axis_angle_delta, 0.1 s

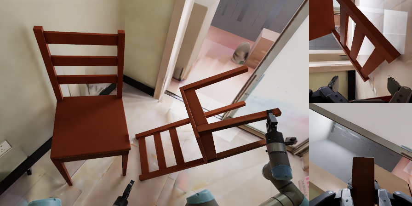R 562 -738 790, 97 -15 19, 9 -48 -87, 35. L 406 -71 157, 87 -45 -19, -17 10 -98, 87. Camera -10 8 1447, 66 -15 -74, -5 -99 16

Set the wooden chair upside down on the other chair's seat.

right position: -0.2 1.4 1.1; rotation: -0.85 -0.52 -0.01 1.2; gripper: 0.0
left position: 0.0 0.0 0.0; rotation: 0.75 -0.57 -0.33 0.1; gripper: 8.8
